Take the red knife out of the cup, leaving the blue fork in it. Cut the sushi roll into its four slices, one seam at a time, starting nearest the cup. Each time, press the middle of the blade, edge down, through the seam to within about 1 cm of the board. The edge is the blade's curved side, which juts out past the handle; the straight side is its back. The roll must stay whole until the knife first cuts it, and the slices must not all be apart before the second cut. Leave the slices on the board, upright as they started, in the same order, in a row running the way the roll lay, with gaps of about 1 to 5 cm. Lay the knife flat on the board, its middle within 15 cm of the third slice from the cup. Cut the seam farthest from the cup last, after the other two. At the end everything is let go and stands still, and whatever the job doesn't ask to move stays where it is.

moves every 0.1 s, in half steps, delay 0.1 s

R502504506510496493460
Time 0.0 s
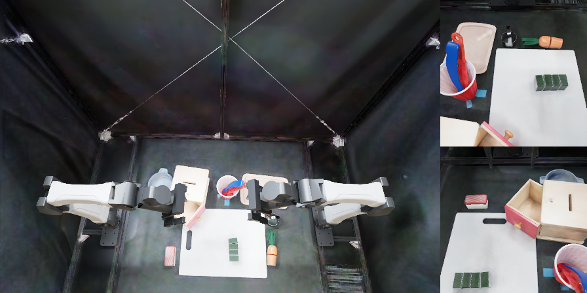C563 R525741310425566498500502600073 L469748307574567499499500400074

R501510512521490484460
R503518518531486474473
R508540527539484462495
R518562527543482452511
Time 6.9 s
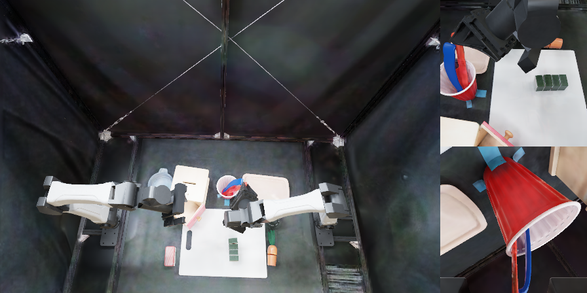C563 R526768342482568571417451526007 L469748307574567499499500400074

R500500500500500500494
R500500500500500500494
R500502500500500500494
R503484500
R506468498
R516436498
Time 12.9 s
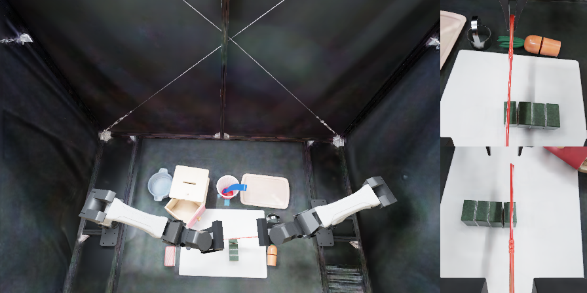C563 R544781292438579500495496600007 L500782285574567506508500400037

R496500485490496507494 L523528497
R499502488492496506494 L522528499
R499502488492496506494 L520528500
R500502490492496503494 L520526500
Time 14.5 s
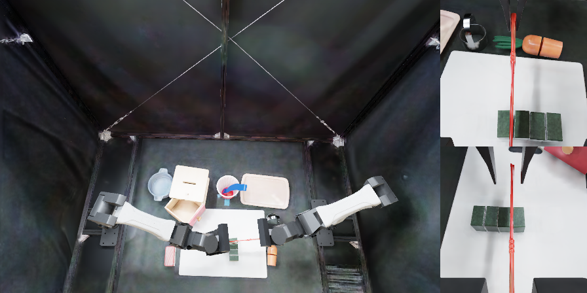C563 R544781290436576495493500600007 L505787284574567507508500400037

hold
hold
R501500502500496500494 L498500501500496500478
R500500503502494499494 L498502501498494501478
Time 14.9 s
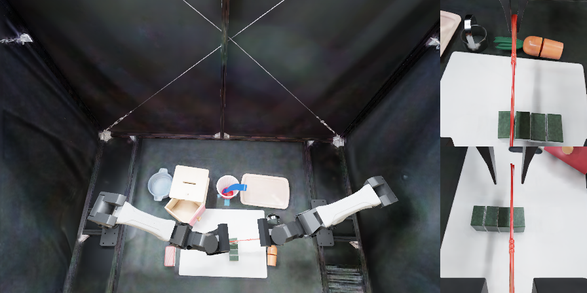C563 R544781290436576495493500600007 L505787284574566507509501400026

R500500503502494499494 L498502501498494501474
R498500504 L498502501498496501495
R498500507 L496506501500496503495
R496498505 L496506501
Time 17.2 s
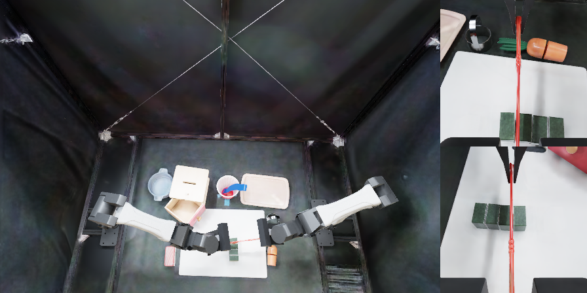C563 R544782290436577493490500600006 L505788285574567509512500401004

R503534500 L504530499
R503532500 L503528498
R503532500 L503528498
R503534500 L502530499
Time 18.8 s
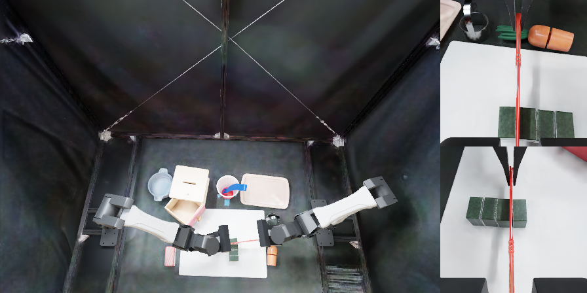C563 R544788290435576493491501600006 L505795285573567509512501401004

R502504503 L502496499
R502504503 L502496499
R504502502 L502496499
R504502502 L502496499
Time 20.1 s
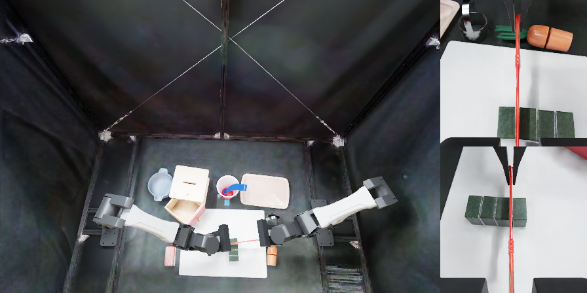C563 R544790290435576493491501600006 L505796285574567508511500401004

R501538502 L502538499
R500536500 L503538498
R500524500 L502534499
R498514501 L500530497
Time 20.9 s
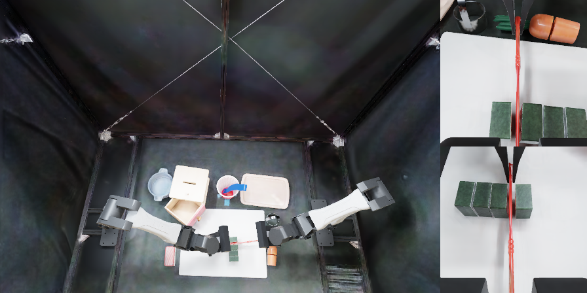C563 R545797291437577494491501600006 L506802285575566508511500401004

R495486516 L495488516
R493486528 L493488528
R494486538 L494488538
R493486543 L491490544
R493474530504498505494 L492478532
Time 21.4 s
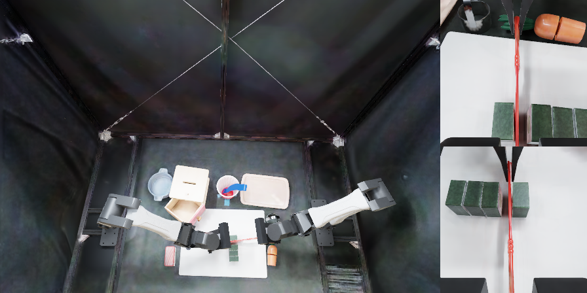C563 R545797295438578494492502600007 L506802289574567508511499401004

R494462515502496506494 L492466516
R494436502500496507494 L491442502
R495414496499496506494 L492418496
R496398495 L491400494
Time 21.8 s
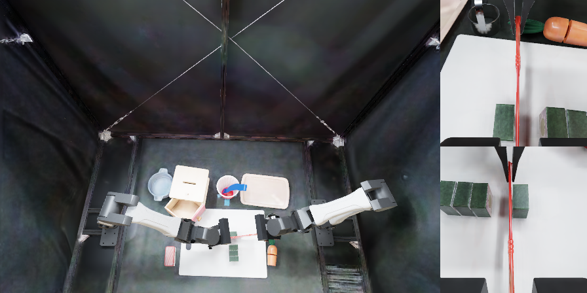C563 R545793297438578495492500600007 L506799291574566508511499401004

R497392492 L491394492
R498404491499498506494 L491404492
R497414492498500507494 L493414490
R497436477498502507494 L494434479503502500497
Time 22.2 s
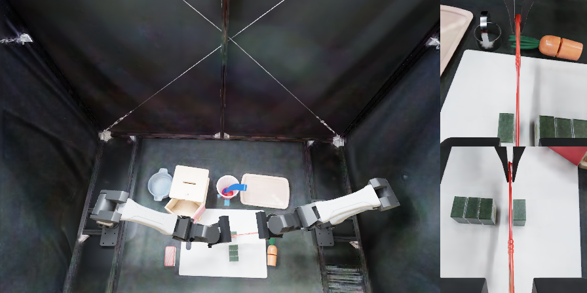C563 R545782297439579495492500600006 L506788291574567508511500401004

R498450461498504507494 L494448466
R497464444496506508494 L495462454502506499497
R497476444496508508494 L493472452
R496486455496512505494 L494480459501502502497
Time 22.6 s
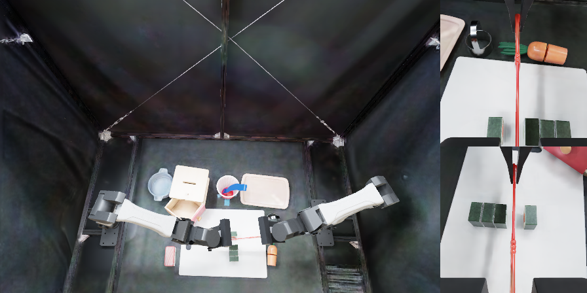C563 R545778290437577495491500600006 L507785286575566505507499400004

R496494465497512502494 L494490466501500502497
R497496472496510501494 L495496474
R496496475497508502494 L496500478502498503497
R499494478498508501494 L497504480
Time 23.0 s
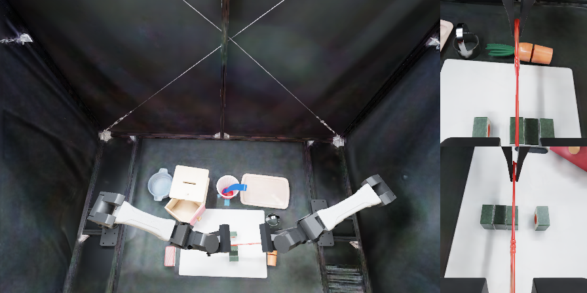C563 R545780285436577497495500600006 L506784282575566502504499400004

R499494483498506501494 L499504483
R499496486 L499506486
R499500488 L500510487
R499504488 L500514487502496503497
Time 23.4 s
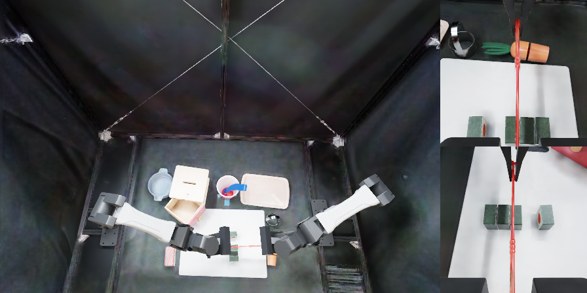C563 R545781283436577498496500600006 L506785281575566502503499400004

R497504490 L499512488
R497500492 L498510491
R497498492 L497506492
R498496494 L497504492
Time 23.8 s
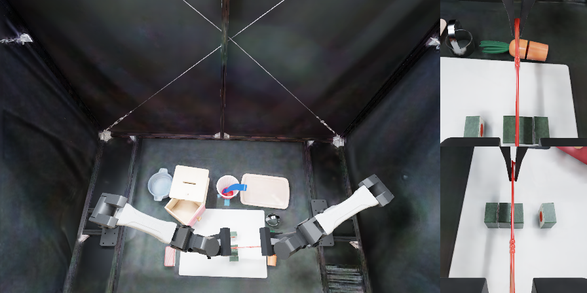C563 R545782283437577498497500600006 L506786280575566502503499400004

R498496494 L497506492
R498496494 L497506492
R496496495 L498504494
R498498497 L498504497
hold
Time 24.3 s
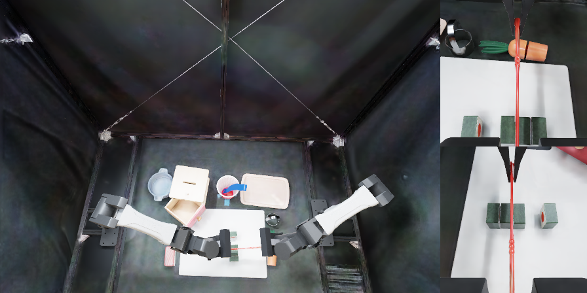C563 R545782282436577498497500600006 L507787279575566503505500400004

R497498500 L497502502
R496496501 L497500502
R496498501 L497500502
R496498501 L497502502
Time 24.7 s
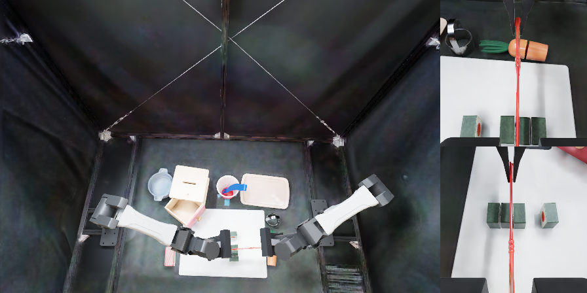C563 R545782282436577498497500600006 L506787279575567504505500400004

R497498500 L497502502
L497502502
L497502502
hold
R497510500498502501494 L498514504500502500497
R497520500 L498524507
R499522498 L498526507
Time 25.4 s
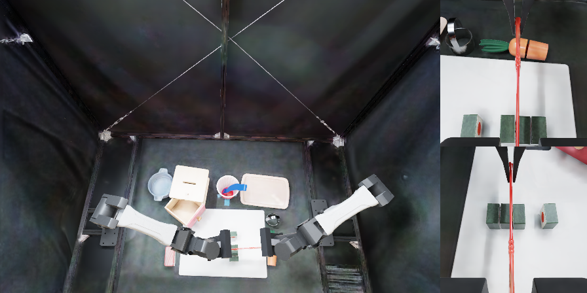C563 R545783282435576498497501600006 L506787279574567504505500400004

R499522498 L500530503
R502522499 L503530500
R502522499 L503530500
R502522499 L503530500
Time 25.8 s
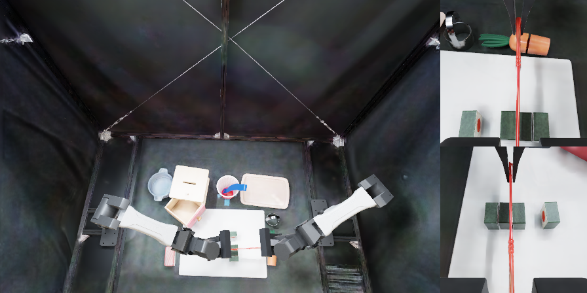C563 R545786282435576498498501600006 L506790279573568504505501400004

R502520499 L503528500
R502518499 L502526499499504496497
R503512498 L502520499
R503508498 L503516500
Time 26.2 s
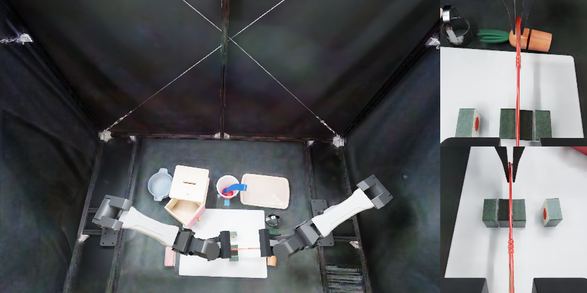C563 R545788282435576498498500600006 L506793279573568504505501400004

R504504499 L503512500
R504504499 L503510500
R504504499 L503510500
R504504499 L503510500
R504502499 L502510499
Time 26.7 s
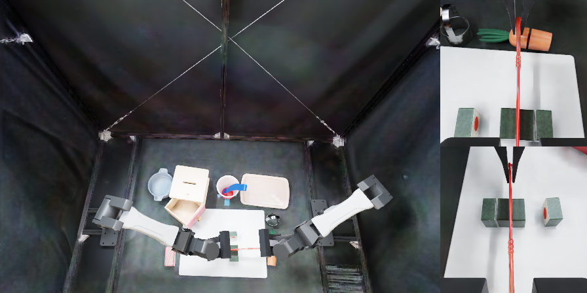C563 R545788282435576498498501600006 L506793279574567504505500400004

R502502499 L502508499
L502504499
hold
hold
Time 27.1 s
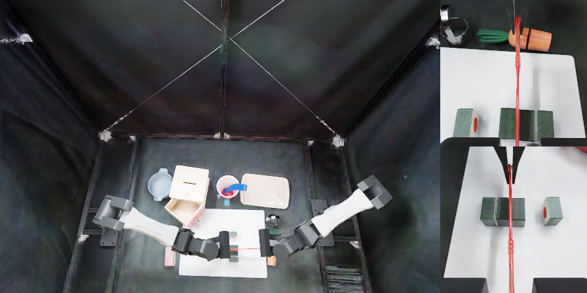C563 R545789282435576498498501600006 L506794279575566504504501400004

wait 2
R502508499 L500508500
R502516499 L500516500
R502526499 L500526500
R499532498 L500530500
R499536498 L499532498
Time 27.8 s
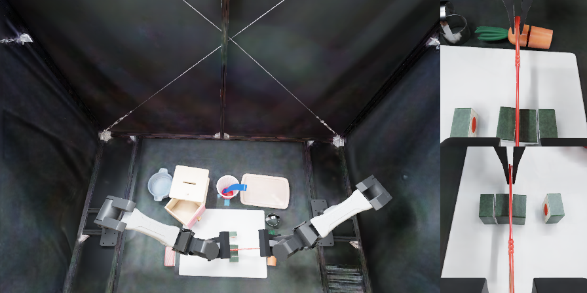C563 R545792282436577499498501600006 L506798279575566504504501400004

R498536497 L499532498
R499524498 L499526498
R499514498 L499522498
R499504498 L499512498
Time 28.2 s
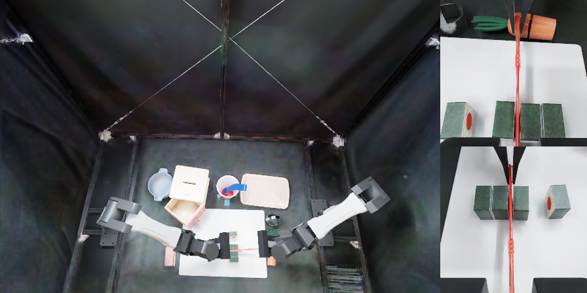C563 R545796282436577499498500600006 L506802279575566504504501400004

L499508498
R498496494 L498496494
R498490491 L498484491
R500490480 L498484481
R500490470 L498486471
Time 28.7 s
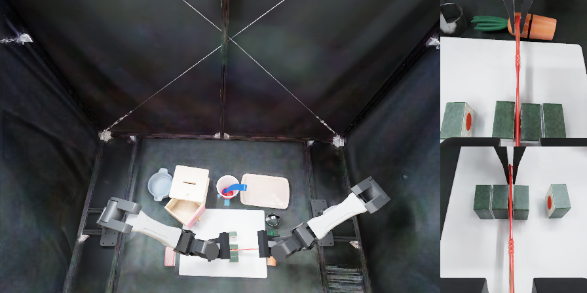C563 R545796282436577499499501600006 L506802279575566503504501400004

R499490463 L500486467
R500490460 L500486460
R501480472 L501476472
R499468486 L499464483
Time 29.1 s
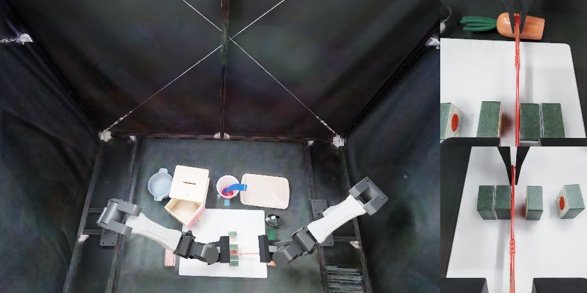C563 R545796276435576497498502600006 L506802274575566501501499400004

R500444497 L499440496
R501424504 L498418504501494502497
R500406507 L496398505
R503396510 L496378508
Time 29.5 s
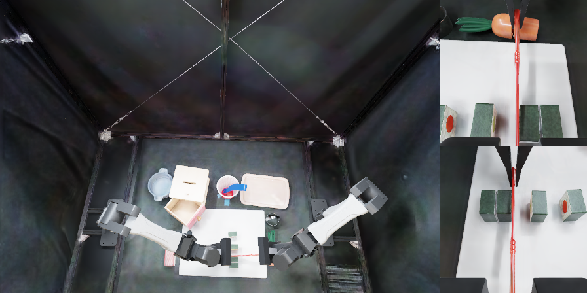C563 R545790276437577498498501600006 L506799274573568501501501400004

R503406513 L496380508499496496497
R505420514 L496390508499496496497
R507444502503502500494 L495414496
R507460492 L496430488
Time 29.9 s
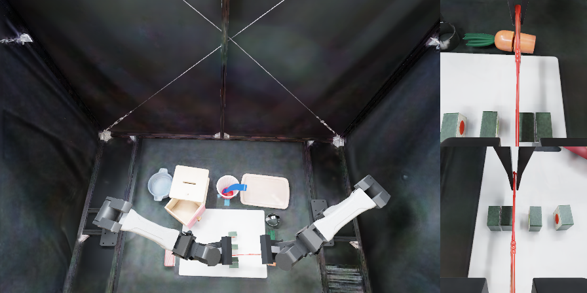C563 R545779276436577497498502600006 L506789274573569501501501400004

R505476481 L496444478499498496497
R503486475503504500494 L497454477499498496497
R501492479 L496460478
R502500483 L498468481499498496497
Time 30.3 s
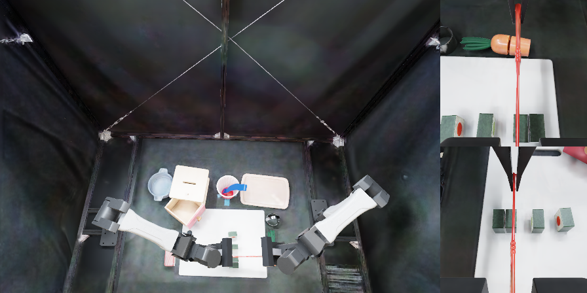C563 R545778273435576499500502600006 L506787271573569500500500400004

R505504486502502499494 L501472484501496494497
R505508486 L501476484501496494497
R506508488 L502478486501496494497
R507512492 L504484489501494494497
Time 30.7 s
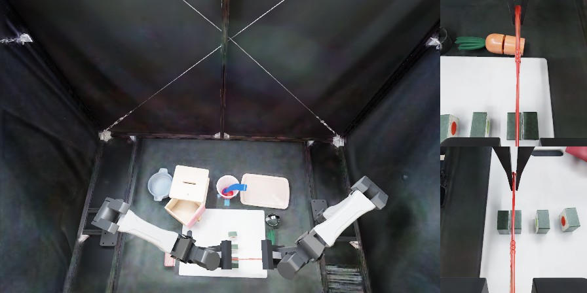C563 R544779270435576499501502600006 L506787270573569499498500400004

R508516497 L504490492501494494497
R508520497 L505494494501494494497
R509518498 L505492494501494494497
R507516500 L506490495501494494497
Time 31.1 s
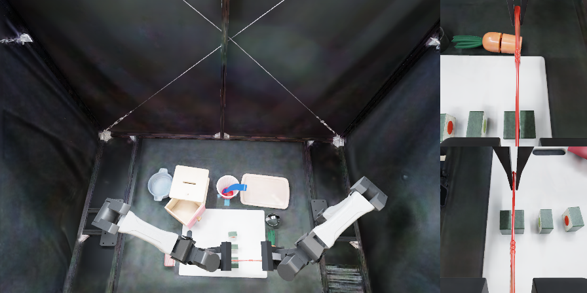C563 R544780270435576499501503600006 L505789269572569499498500400004

R508510501 L505486496500494493497
R508508501 L505484496500494493497
R508508501 L505484496500494493497
R508508501 L505484496500494493497
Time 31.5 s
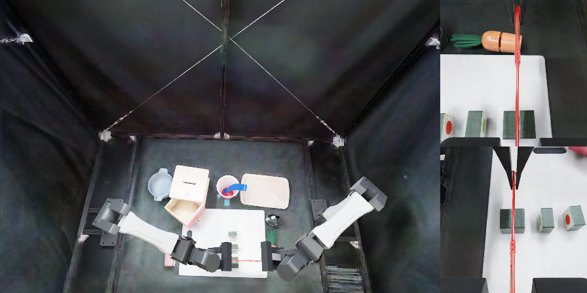C563 R544780270435576499501503600006 L505789269573569499498500400004

R507508502 L505484496501494494497
R507508502 L504486499499494496497
R506508505 L504488502499496496497
R506508505 L504488502
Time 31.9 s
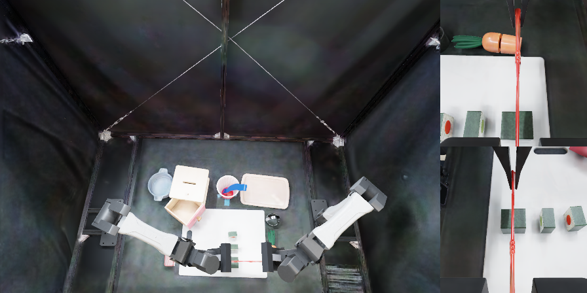C563 R544781269434575499501502600006 L506788268573568500500501400004

R507506502 L504488502
R507504502 L504488502
R506504501 L503490500
R506504501 L503490500
R504502502 L503490500
R504502502 L503490500
R504502502 L503490500
R504502502 L503490500
R504502502 L503492500
L503492500
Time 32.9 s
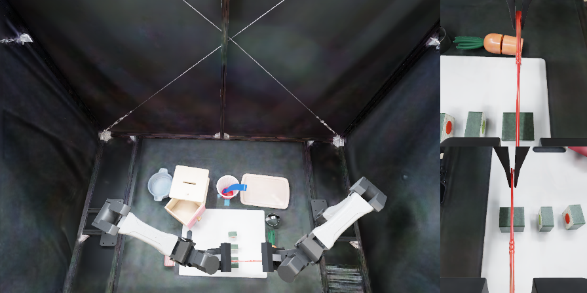C563 R545781270435576500501501600006 L506788268574568501501501400004

L502492499
L500492500
L500492500
L500494500
L500494500
L500494500
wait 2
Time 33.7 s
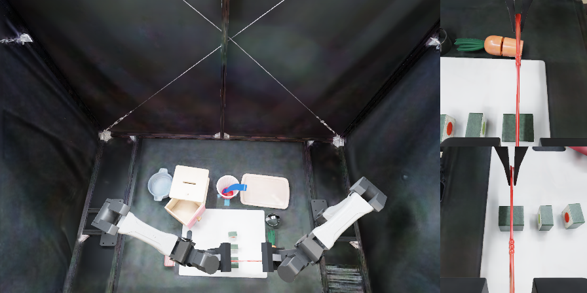C563 R545781270435576500501501600006 L506787268574567501501500400004

hold
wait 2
R500512497 L499512496
R501520494500502500494 L501522494
R500524493 L500526493
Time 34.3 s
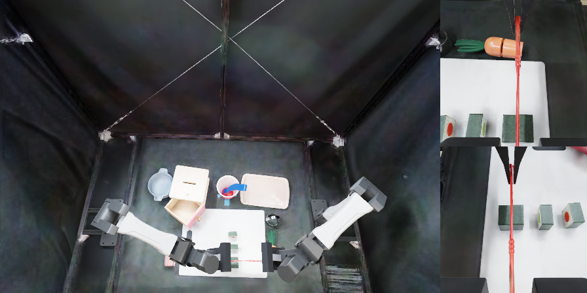C563 R546782270436577500501500600006 L506787268575566501501500400004

R497522490 L498534494
R493518490 L495542496
R491516489495504504494 L492548496502502506497
R490516490495502504494 L492552496502502506497
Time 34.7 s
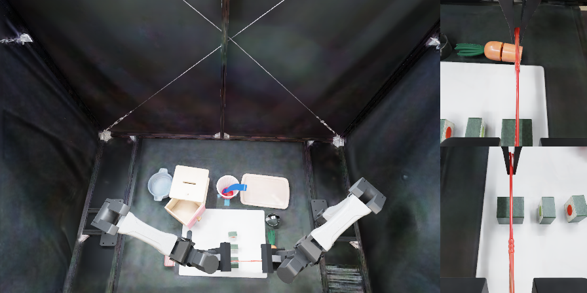C563 R546786270437578501501499600006 L507787268576564500501499400004

R490516490495502504494 L492554496503502508497
R491514492496502505494 L492556496503502508497
R491508492496502505494 L492552496503502508497
R491504492496502505494 L492552496503502510497
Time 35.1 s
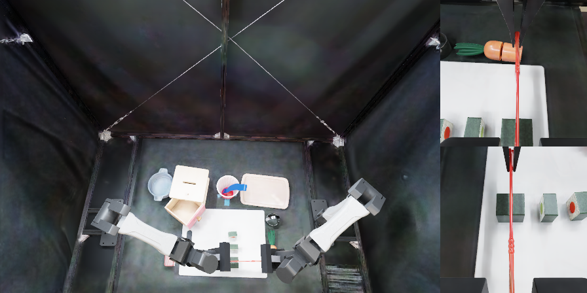C563 R546789270437578501501499600006 L507788268577564500501499400004

R490500490495502504494 L492550496503502510497
R491500492495502504494 L492550496503502510497
R491498492495502504494 L492550496503502510497
R491498492496502505494 L492550496503502510497
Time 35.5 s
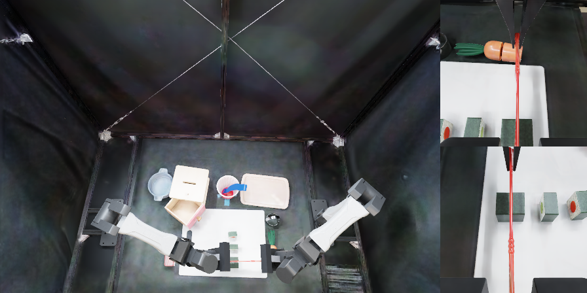C563 R546789270437578501501499600006 L507788268577563500501499400004

R490496490496502505494 L492548496503502510497
R488494491496504505494 L489542499503502510497
R486488491496504508494 L486532498503502510497
R484484492494504509494 L484524499503502508497
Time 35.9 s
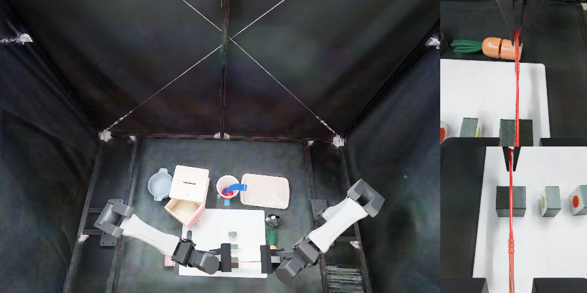C563 R547791270439579501500499600006 L508792268577564500501499400004

R484484492496502508494 L486518501503502508497
R486484495496502508494 L488516501503500508497
R489486499498502507494 L490512503502500506497
R489488499499502506494 L492510503
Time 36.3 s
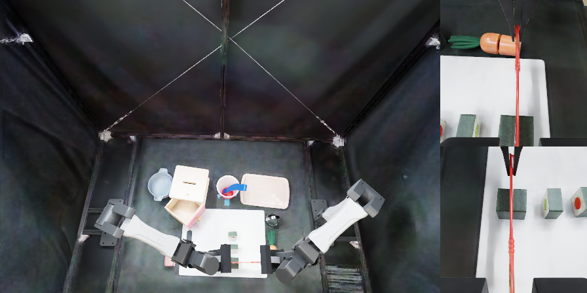C563 R547790269438578500501500600006 L507793267576565500501500400004

R490488500 L492506503
R492488499 L492506503
R492488499 L492504503
R494490499 L494504502
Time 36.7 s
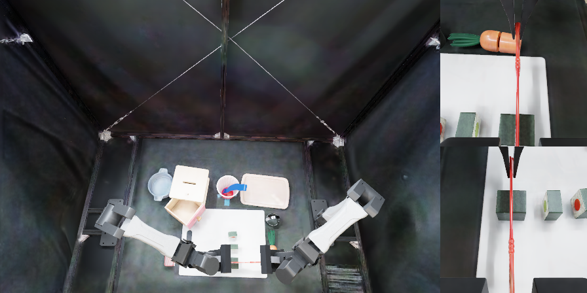C563 R546790269437578501501500600006 L507793268575566501501500400004

R494490499 L497502502
R496492498
R497494500
R499496498
